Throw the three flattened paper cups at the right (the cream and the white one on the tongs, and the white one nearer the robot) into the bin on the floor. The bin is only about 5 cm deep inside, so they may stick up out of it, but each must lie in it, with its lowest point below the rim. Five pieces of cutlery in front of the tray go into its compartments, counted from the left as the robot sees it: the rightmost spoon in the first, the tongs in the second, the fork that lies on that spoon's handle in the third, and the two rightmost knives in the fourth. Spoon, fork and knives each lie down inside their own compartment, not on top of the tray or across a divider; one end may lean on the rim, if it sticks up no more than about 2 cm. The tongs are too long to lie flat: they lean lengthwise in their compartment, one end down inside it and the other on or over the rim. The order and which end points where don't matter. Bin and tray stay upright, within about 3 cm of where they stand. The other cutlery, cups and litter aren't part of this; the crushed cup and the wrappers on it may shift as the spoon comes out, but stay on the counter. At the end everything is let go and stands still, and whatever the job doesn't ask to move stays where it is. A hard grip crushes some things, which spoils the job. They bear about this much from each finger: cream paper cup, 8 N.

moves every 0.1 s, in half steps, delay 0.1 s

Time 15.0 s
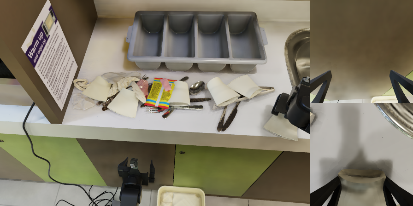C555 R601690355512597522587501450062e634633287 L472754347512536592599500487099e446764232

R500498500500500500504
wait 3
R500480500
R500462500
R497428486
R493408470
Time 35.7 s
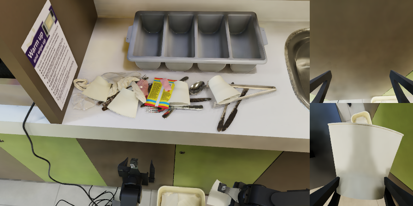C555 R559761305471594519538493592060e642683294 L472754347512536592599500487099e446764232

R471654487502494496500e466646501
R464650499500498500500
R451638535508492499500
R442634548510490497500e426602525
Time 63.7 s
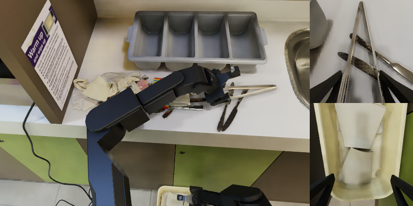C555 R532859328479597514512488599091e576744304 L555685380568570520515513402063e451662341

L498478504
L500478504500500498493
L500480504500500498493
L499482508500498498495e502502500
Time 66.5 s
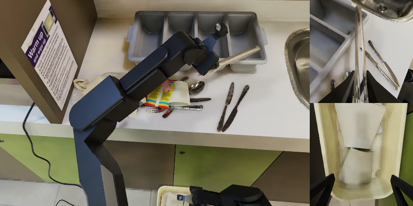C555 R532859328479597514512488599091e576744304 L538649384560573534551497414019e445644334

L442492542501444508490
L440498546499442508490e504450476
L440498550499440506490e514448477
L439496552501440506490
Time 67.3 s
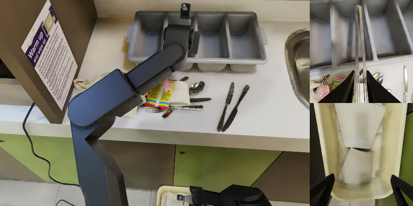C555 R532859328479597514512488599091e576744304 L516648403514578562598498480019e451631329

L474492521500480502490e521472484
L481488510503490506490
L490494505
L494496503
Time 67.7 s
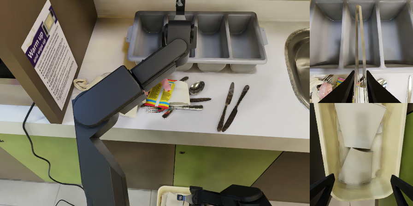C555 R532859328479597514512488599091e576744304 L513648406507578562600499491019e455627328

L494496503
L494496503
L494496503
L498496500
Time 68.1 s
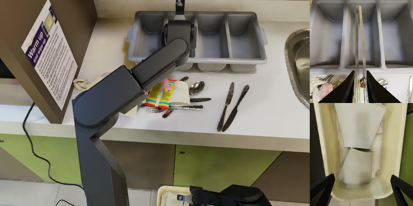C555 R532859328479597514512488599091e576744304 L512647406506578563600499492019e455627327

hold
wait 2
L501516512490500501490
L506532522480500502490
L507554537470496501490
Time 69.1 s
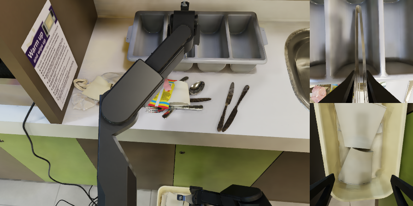C555 R532859328479597514512488599091e576744304 L517658412506590542599498489019e470629330

L484530524488492499490
L487528513492494499540
L495524507496496500540
L498518502498500500540
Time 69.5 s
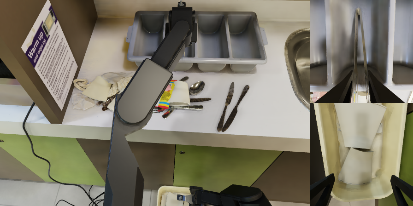C555 R532859328479597514512488599091e576744304 L515661416503594535600499493024e479632331

L500518502498500500540
L500518500496500500534
L500518500496502500521
L500518502498502500507
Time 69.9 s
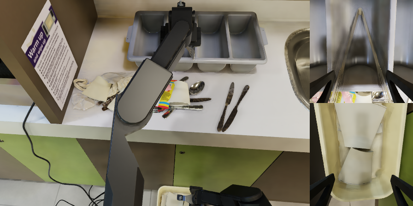C555 R532859328479597514512488599091e576744304 L515662417503594535600499493089e479632331

L500514500
L500506498
hold
hold
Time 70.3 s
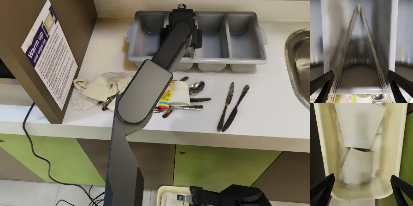C555 R532859328479597514512488599091e576744304 L515664416503594534600499493093e479633331

hold
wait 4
R506480497 L498482498504498500500
R511460493 L497462494506500499500
R522418482498500502495 L490426479514502499500
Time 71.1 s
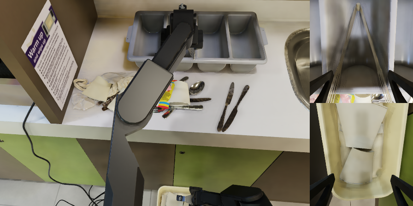C555 R532857326480597514512488599091e580743305 L516664416503594534600499492093e478632331

R531384485500502502495 L479388466524504498500
R520360474499500510500 L447408431522516498487
R504354461497500512500 L429456402516524499487e320446446
R495352448497502514487e614452471 L417496387512530499481e310468439
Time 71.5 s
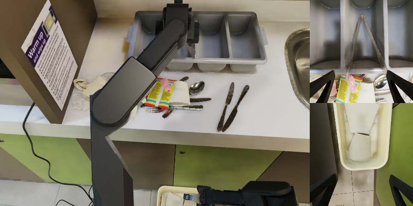C555 R541837323483597514513488598086e601734306 L509649408507589545599498489083e462624325

R495352448497504516487e607460460 L414508375513532505489
R497356448498508518475 L416502369512534503483
R496362438496508516482 L420502373512532501489
R499356450497504514479 L427498380512530497483
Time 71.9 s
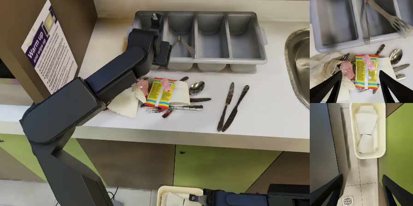C555 R542811313477596513519491598058e620725300 L491651388515586549596499471060e428623313

R505348467499502512489 L431494382512530497489
R515344489501500508482e564440472 L425492388514528495478e384534398
R519346492501498506489e558438473 L426492392514526495485e394542395
R520348500500500504495 L436492416510518499492
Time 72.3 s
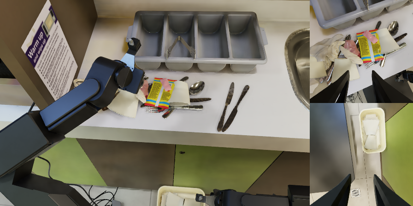C555 R545787306474596510521495598036e631716295 L479651369528582550589498454038e406630299

R525348508502496502500 L452502436506512497500
R526350516506494501500 L479494468506506497500
R534354515506496497500 L498486482506504499500
R534356517504496496500 L503486494
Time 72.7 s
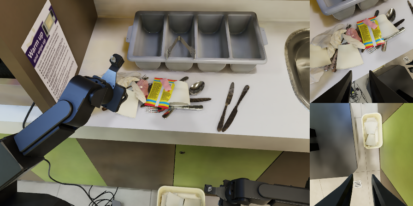C555 R551756306474596506520500598029e641698293 L468652357533580551584499447029e393637286

R534354521506494495500 L504486496e503484486
R535356527508494495500 L504486496e503482484
R537358527508496495500 L498490498
R537358527508498495500
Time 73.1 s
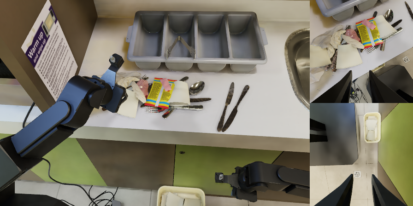C555 R557728307478598501514502599029e645680290 L468650355534579551584499446029e393635284

R539358533508500495500e513398463
R540358538506502495500e506372453
R544358540505504491500
R544364540503504492500
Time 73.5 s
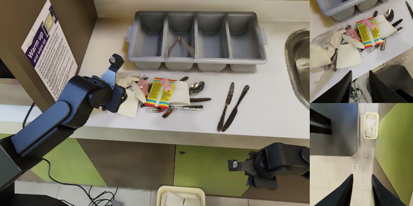C555 R563700308481598501507501600029e647658282 L468651355533579551584499446029e393635284

R540364540502506496500 Le503488490
R524366562502506504500 Le503488490
R507370580503504508500e439384475
R472408607500504520500e433420530
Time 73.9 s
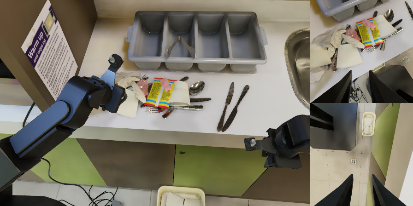C555 R569674314482598500503501600029e642633272 L468650355534579551584499446029e394634283

R448436627503506530500
R430484629500504538500
R419510628500504540500
R419522618500502538500e453532601
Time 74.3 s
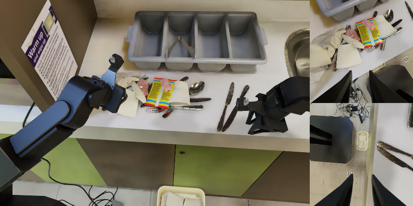C555 R557666335461592501503501600029e630626284 L468650355533579551584500446029e394634283

R415524618502502540500e451544601
R418526614502502538500
R420526610500500538500
R438518590499502528500
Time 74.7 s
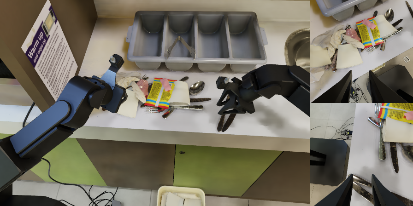C555 R539672356437578501501500600029e622634302 L468651355533579551584500446029e394634283

R456510572500504522500
R482500542503504512500e486530527
R496492522501504506500e497518512 Le501492492
R499494510 Le501492494
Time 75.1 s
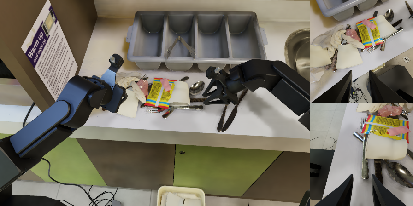C555 R532674366429570501501500600029e616641311 L468651355533579551584500446029e394634283

R501496510
R501496510
R499496508
R499498506
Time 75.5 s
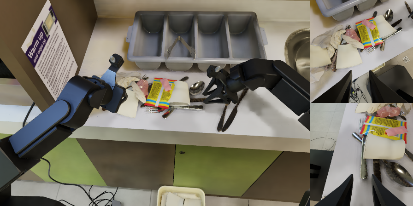C555 R532674367428569501502500600029e616642312 L468650355534579551584499446029e394633282

hold
hold
hold
hold
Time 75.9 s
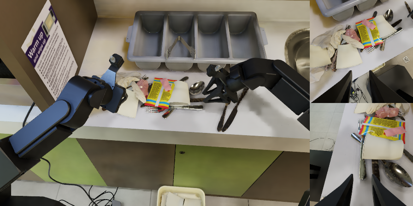C555 R532674367428569502503500600029e616642312 L468650355534579551584499446029e394633282

R492516499
R484532499500496500500
R471560495498492498500
R461574492498490498500
R471558491498492500500
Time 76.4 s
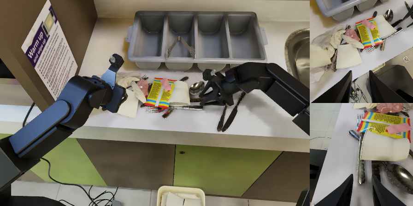C555 R529681368428570501501500600029e615645314 L468650355534579551584499446029e394633282

R485536489
R493516493
R495514488
R497518490e506520503
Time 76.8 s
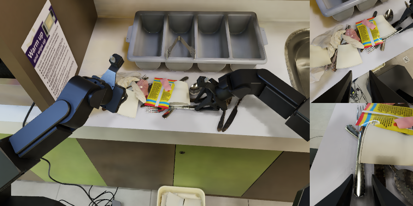C555 R526688368428569499499501600029e613650317 L468650355534579551584499446029e394633282

R497520488e506520503
R497516488
R499514488
R501514488
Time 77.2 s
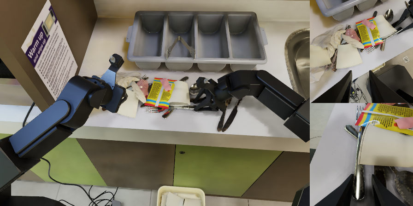C555 R525689369427568499499500600029e614652318 L468651355534579551584499446029e394633282

R501514488
R501514488498498498471
R501514488498498498471
R501514490500498496484
R501514490500498496484
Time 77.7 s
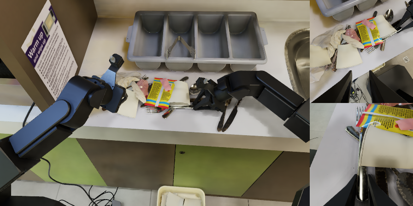C555 R525689368426568499499500600017e614652318 L468651355534579551584499446029e394633282

R501512490500498496484
R501504492
R501494492
R503494492
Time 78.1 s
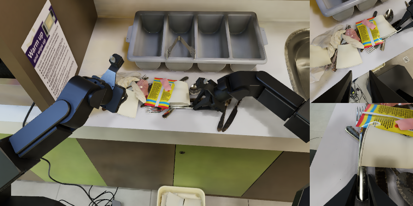C555 R525689368427568500499500600017e614652318 L468651355534579551584499446029e394633282

R504496496
R502498496
R502500496
R502498496
R502498496
R502500496
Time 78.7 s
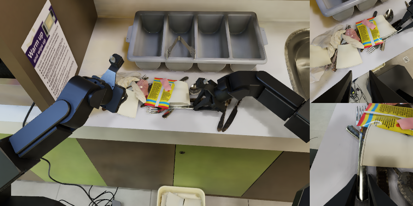C555 R525688368427568499499500600017e614652318 L468651355534579551584499446029e394633282

hold
hold
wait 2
R511494489
R520490474
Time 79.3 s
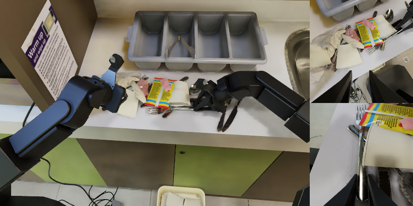C555 R525689367428569499498500600017e614651317 L468651355534579551584499446029e394633282

R531456465
R537422466
R531376483504508504490
R526354494505514506490
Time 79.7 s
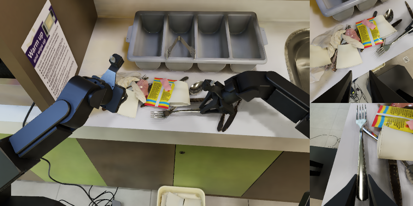C555 R530680360429570497498502600017e619646311 L468651355534579551584499446029e394633282

R527350510507530507490e524452454
R532352521505546512490e531464449
R529376529505552514490
R524404538509556505490
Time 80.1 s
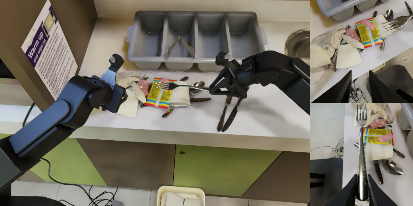C555 R534657362428568511519503598017e622637304 L468651355534579551584499446029e394633282

R514442547506558501490e500476482
R515474555502558498490e492486497
R505492558498554500490
R500498562500554496490
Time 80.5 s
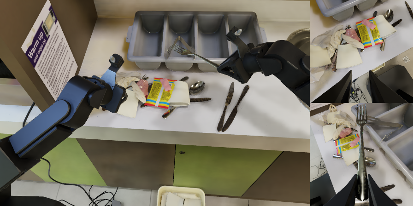C555 R541645375443568547565502576017e622630299 L468651355534579551584499446029e394633282

R494502563499554494490
R498504566500556496490e437480534
R505506574498558496490e429488541
R503506578496558502490
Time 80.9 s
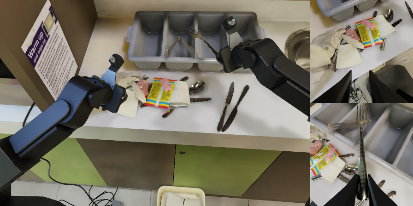C555 R543647388470570564590499543017e611624303 L468651355534579551584499446029e394633282

R508508584496558502490
R514512583494558501490
R516506569496550502490
R513504557500538502490
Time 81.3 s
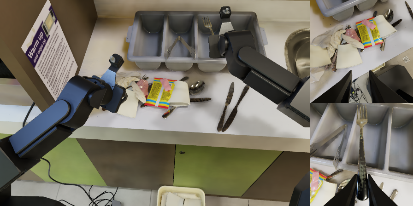C555 R544649401497573568600500505017e594622310 L468651355534579551584499446029e394633282

R513500535500522502490
R512498519500510502490
R509496509
R507498507
